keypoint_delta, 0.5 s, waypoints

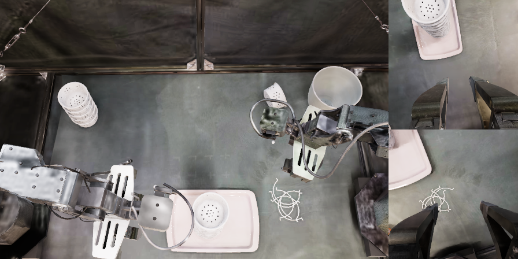R 200 796 281, -22 97 7, 33 1 94, 56. L -107 718 125, 34 94 -5, -14 -1 -99, 28. Camera 955, -1 92 40, 100 1 0

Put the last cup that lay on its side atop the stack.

R470502636519511522595500478 L500500500499500496501500504
